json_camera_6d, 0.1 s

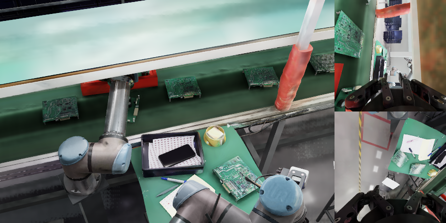R 332 274 936, 39 38 84, -56 -63 54, 88. L -81 -261 1685, 40 76 -51, 6 -58 -81, 38. Camera 1292, 0 -68 -74
{"right": {"position": [0.332, 0.274, 0.936], "rotation": [-0.732, 0.681, 0.031, -0.560, -0.627, 0.542], "gripper": 0.088}, "left": {"position": [-0.081, -0.261, 1.685], "rotation": [0.916, -0.292, 0.274, 0.059, -0.580, -0.812], "gripper": 0.038}}

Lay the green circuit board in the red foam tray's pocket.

{"right": {"position": [0.332, 0.274, 0.936], "rotation": [-0.732, 0.681, 0.031, -0.560, -0.627, 0.542], "gripper": 0.088}, "left": {"position": [-0.103, -0.267, 1.690], "rotation": [0.905, -0.309, 0.291, 0.062, -0.581, -0.811], "gripper": 0.038}}
